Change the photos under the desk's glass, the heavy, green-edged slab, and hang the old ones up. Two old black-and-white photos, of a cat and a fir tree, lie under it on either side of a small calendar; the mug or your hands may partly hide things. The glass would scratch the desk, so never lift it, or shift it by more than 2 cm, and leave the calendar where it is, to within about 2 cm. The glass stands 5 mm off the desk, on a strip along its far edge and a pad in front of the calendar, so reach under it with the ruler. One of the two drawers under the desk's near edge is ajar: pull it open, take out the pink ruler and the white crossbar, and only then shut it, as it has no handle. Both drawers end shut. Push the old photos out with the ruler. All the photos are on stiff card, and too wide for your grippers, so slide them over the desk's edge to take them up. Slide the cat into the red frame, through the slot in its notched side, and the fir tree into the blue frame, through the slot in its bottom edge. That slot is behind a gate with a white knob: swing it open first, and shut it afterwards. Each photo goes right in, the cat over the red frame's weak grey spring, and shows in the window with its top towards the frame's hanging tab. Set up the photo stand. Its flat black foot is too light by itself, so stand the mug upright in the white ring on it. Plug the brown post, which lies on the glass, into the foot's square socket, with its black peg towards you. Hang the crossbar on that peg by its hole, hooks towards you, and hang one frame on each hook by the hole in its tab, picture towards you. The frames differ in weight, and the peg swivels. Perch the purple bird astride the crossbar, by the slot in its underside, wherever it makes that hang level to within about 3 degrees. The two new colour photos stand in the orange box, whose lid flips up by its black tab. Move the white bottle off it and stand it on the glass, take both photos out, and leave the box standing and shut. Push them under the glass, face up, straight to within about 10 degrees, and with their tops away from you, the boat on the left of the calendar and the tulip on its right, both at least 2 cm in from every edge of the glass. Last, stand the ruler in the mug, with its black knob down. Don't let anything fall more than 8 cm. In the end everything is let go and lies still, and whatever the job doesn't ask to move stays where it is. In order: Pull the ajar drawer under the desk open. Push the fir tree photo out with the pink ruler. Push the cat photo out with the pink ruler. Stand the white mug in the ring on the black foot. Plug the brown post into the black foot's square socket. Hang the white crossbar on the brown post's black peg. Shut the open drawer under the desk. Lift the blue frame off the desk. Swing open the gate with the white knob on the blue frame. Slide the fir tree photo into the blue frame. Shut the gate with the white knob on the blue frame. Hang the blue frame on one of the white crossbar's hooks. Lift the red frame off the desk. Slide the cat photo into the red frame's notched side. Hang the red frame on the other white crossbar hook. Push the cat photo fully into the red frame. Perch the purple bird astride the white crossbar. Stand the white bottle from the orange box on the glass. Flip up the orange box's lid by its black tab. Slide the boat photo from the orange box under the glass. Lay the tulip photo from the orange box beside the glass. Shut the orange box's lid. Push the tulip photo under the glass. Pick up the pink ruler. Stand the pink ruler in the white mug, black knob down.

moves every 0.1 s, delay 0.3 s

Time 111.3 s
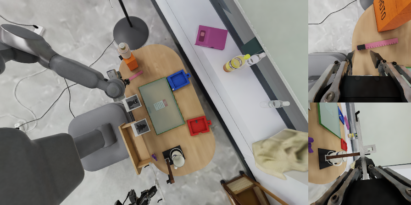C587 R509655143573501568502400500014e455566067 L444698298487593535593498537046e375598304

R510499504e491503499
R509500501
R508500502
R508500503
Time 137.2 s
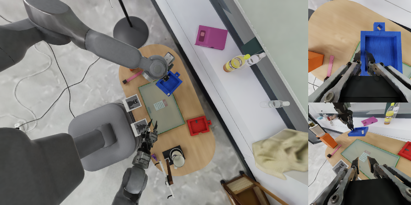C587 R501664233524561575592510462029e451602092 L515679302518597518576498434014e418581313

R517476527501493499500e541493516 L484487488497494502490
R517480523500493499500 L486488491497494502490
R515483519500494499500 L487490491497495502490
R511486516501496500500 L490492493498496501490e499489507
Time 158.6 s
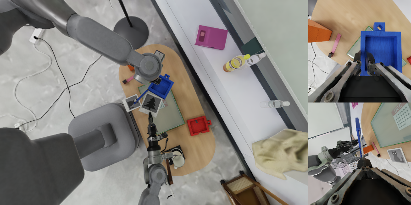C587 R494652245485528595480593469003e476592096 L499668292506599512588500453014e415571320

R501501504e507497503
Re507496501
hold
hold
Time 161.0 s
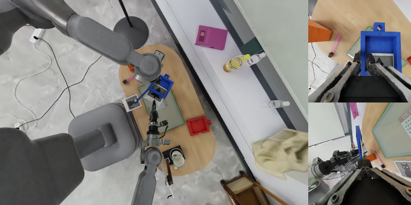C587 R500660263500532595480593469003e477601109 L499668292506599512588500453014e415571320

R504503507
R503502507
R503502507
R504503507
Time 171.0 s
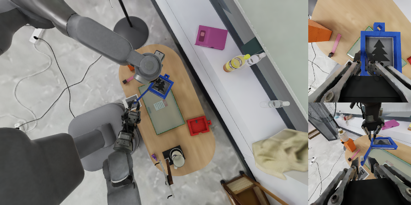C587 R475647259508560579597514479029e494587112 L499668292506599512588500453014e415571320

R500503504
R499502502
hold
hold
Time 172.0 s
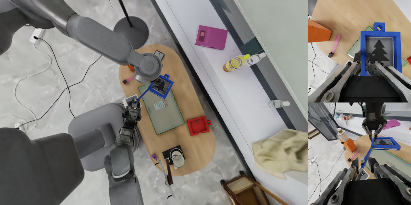C587 R475649261508560579597514480027e495587115 L499668292506599512588500453014e415571320

hold
hold
hold
R501500499500500500505
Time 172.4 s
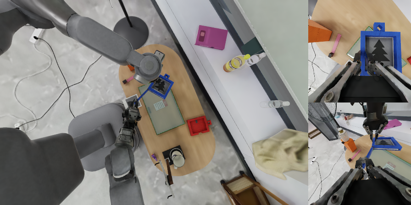C587 R475648262507560579597514481012e495587114 L499668292506599512588500453014e415571320

hold
R512501493
R524501485
R536503483
R542505486
R532504491
R532505496
R534506499
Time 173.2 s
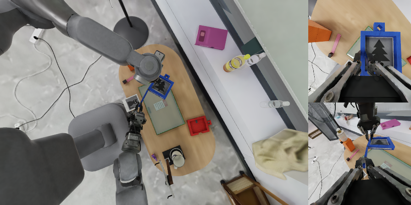C587 R482649257505560580597515482012e496582110 L499668292506599512588500453014e415571320

R533506499
R533507503 L501499498
R533509508
R528507507e501505508
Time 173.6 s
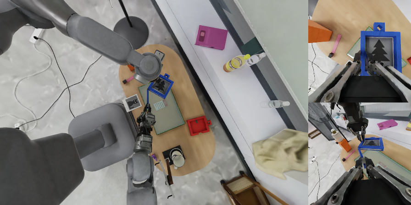C587 R493651256506560580597515482012e497579108 L499668293506599512588500453014e415571320

R523507510e500508511 L501500499
R520508513 L501500500
R520508513
R513505509
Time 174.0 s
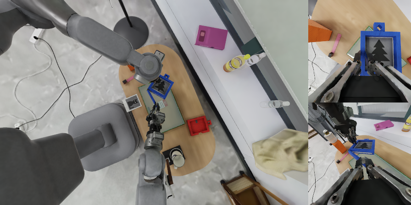C587 R504654258507560579597514481011e499580111 L499668292506599512588500453014e415571320

R510504508
R509504508
R509504508
R507503507
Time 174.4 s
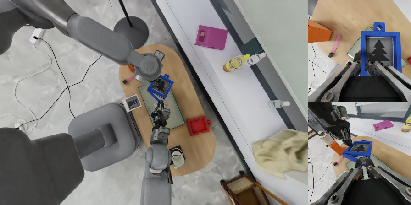C587 R510656263507560580597514481011e500582116 L499668292506599512588500453014e415571320

R506503506
R506503506
R506503506
R505503506
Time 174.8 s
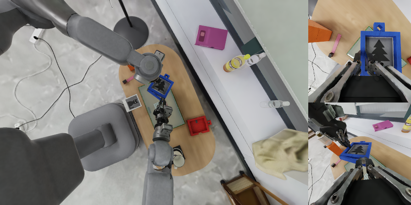C587 R512658266507560580597514481012e500582119 L499668292506599512588500453014e415571320

R504502504
R502501502
hold
hold
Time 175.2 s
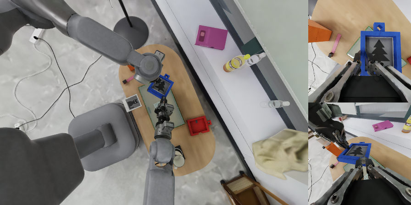C587 R514659268507560580597514481012e501583121 L499668292506599512588500453014e415571320

hold
R501500500499500500522 L502500493503502496490
R501500500499500500522 L505500487506504492490
R498490489500500500517 L504501480508506492490
R497481477500500500506 L503502479508507492490e506499498
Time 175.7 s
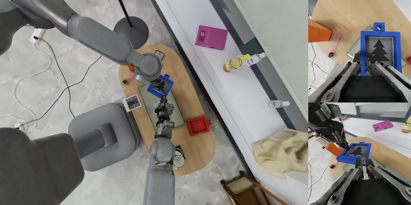C587 R514659268507560579597514481014e501583121 L500668292507599513588500453014e415571320

R499482478 L501502482506506494490e507496500
R504486479496506502500 L502500484508506493490
R506488475492512504500 L507499482510506490490
R507487477491513505500 L505501474509508490490
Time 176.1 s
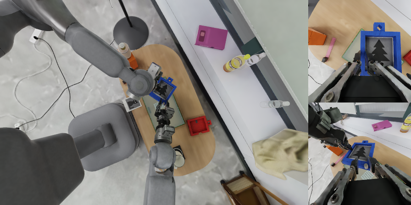C587 R514656262507561579597514480033e501581116 L503668285520595522584495446014e416572319

R506491480490514505500 L503503475510508490490
R508492481490514505500 L503503476510508490490
R506491482490513505500e510489506 L503504474510508490490
R508491482490514505500e514484509 L503503477510507490490e518509486
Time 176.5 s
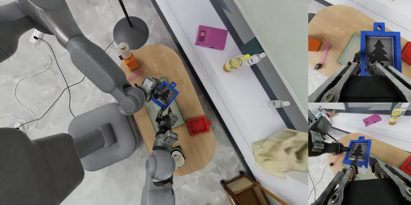C587 R518652252516571568591515462033e500578112 L507667279537587533577491437014e420574316

R510490482490513504500 L503504476510507490490e517511484
R509491482490513504500 L504502479511508490490
R509491482490513504500 L504504479510507490490
R509491483490513504500e516481516 L504505480511507490490
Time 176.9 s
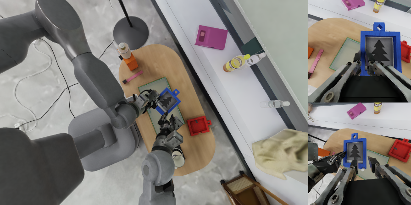C587 R522651242523583551579514440033e503575114 L510667269554574540568489428014e426579311

R511492483490514505500e519476518 L504505480511507490490e493532478
R514492481489513503500 L504505482510506491490e478539479
R512493484491511503500 L500507486508504493490
R507495490494508503500e511481513 L501505489506503494490
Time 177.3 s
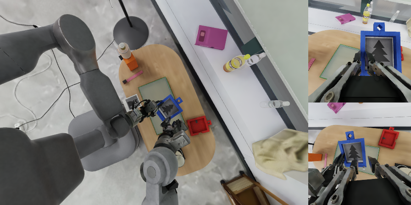C587 R525649234525592532564509423033e507571119 L515666259570556543557491419014e431585303

R507501496497505501500e511480510 L501503494505502496490e481521489
R507505498498502499500 L500503497503501497490e478520491
R503509499498501500500 L499503499502500498490
R502508500 L499503502503500499490
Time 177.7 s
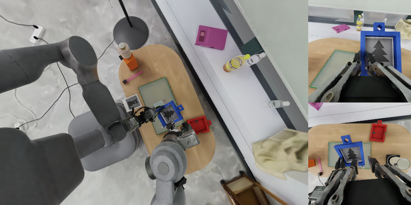C587 R529647228524596517551503414033e511565124 L516666252579543543550494414014e426596296

R502507500499501501500e506488506 L501501499502500498490e482513493
R501508499e506485506 L500501497502501498490e477517491
R504506499499501500500 L497504500502500499490
R502504499 L499503503
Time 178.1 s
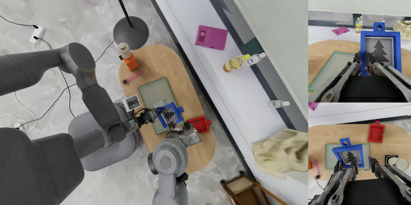C587 R531650227524596515549501413033e512563126 L517666250581539543549496413014e421601293

R499502501 L500501503e488507496
R498501501e502495503 Le488506497
R498501501e502495502 L497502503
L498501504
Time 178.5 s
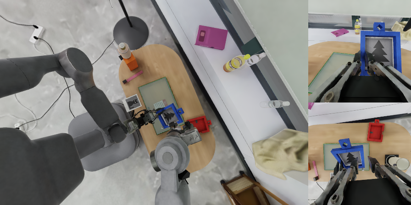C587 R532652227524596513548500412033e514560128 L517667249582537543547497412014e416605291

L499501503
L499500503
L499500503
L499500503
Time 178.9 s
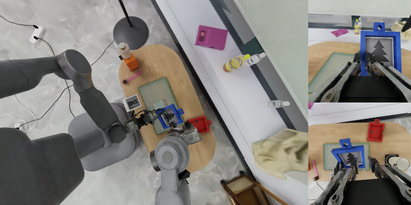C587 R532652227524596513548500412033e514559128 L517667249582537543548497412014e414607290

L499500503
L499501503
L499501503
L500500502
L500500502
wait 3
R502509501
R503516502499499499500
R502515499
R501513500
R503512501
R503512500e501499505
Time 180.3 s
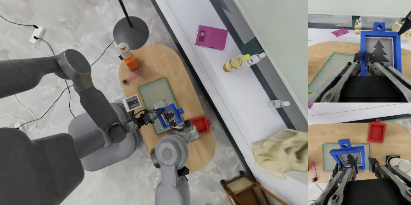C587 R533655228525596513549500413033e514560129 L517667249582537544548497412014e413607290

R502508499e502496504
R503506498
R503506500
R503508500
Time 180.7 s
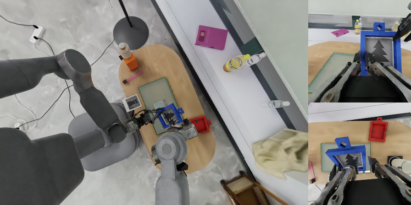C587 R533660228524596513549500413033e514561131 L517667250582537544548497412014e413607290

R502509500
R502508499
R501505499
R501502498
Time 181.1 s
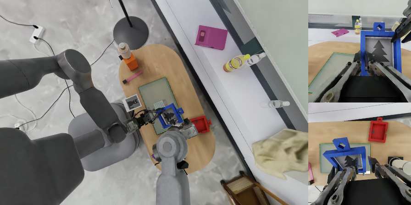C587 R534662229525596513549499413033e514561132 L517667250582537544548497412014e413607290

hold
hold
hold
hold
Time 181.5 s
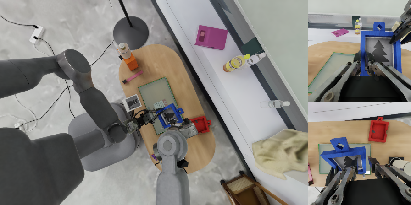C587 R534663229525596513549499413033e514561133 L517667250582537544548497412014e413607290

hold
R500501499500500500467
R500501500500500500467
R500500500500500500477
R500500500500500500487
R500500500500500500487
R500500500500500500487
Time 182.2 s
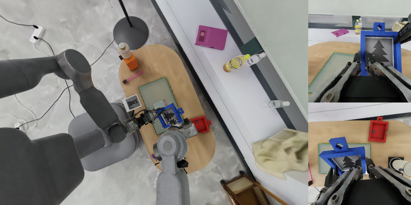C587 R535663229525596513549499413014e514561132 L517667250582537544548497412014e413607290

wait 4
L500500500500500499519
L500500500500500499519
L499501500500500500516
L499502499500500501506
L499502499
hold
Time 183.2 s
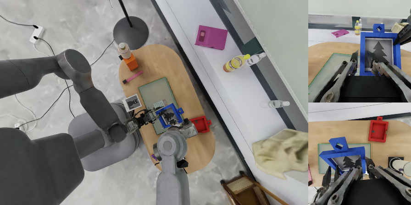C587 R535664229525596513549499413014e514561132 L517666250583535544548497412029e413607290

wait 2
L487495493
L474490487
L477493486e470512494
L477493487e462515491
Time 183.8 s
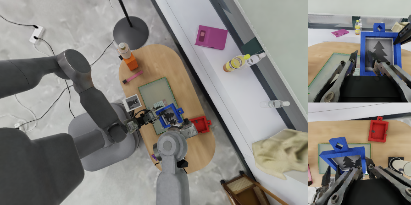C587 R535664228525596513549499413014e514561132 L517666250582536544548497412032e412607290

L471492489
L477494490
R491504489501502497490e498499490 L491497495e476507492
R482508478503504494490e494504479 L498499500e473508490
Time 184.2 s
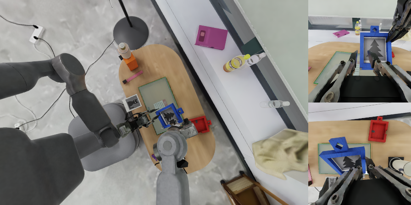C587 R535664228525596513549499413014e514561132 L508662245583535544548497412032e403611287

R478510477501503495490 L496503502
R475511476501503496490 L498501501
R476509476503504494490 Le482505491
R472512470502504494490 Le476507488
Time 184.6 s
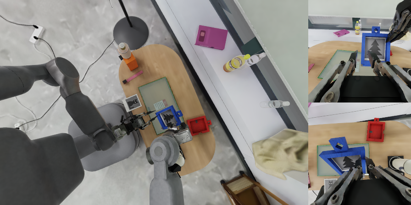C587 R532665224531594514545499411014e513562127 L504661242583536544548497412032e395613284

R477510479501502496490 L497502501
R477510480501502496490e489512484
R478509476503504494490 Le484504490
R470513470503505495490 Le479505486
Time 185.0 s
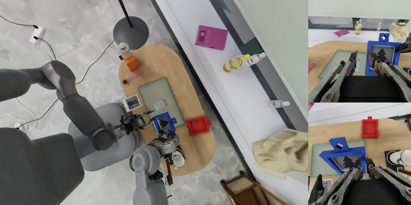C587 R524668214540590516540498408014e509566119 L504661243582536544548497412032e389615281

R477510478501503497490 L497502501
R477510479501503497490
R479508477502504494490 Le488503491
R470514469501504495490 Le484503488
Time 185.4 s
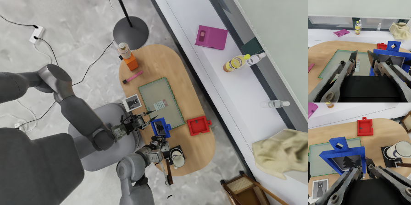C587 R517671205549585517535499406014e505570113 L504661243582536544548497412032e384616277

R478511479501502497490 L498501500
R478509478501502498490
R480506474501504495490
R472510467500504496490e478518483 Le488502490
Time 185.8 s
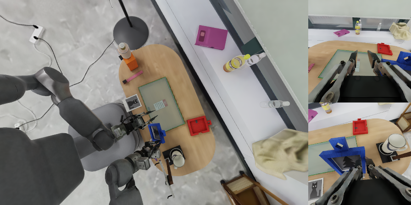C587 R510674197557580517530499404014e501574109 L504661243582536544548497412032e380617274

R478509478e479515484 Le486502488
R479507476499502499490 L498502501
R481502474499502496490
R474505467498502497490e473511478
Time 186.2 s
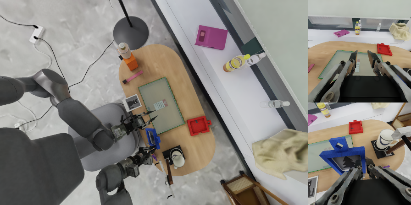C587 R503676187563576516526499403014e495578104 L504661242583536543547497412032e378618273

R480505477e472510478 Le493501493
R481504474498502500490 Le491501492
R482499472498502498490 L499502500
R477501466496502499490e473500476
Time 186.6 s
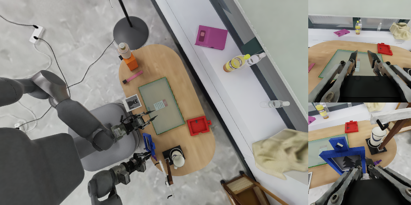C587 R496677177567573514524497403014e488582098 L504661243583536544548497412032e377618271

R482502477e472501477
R483500475497501500490
R483496472497500499490
R479497465495500500490e478489477 Le494500495
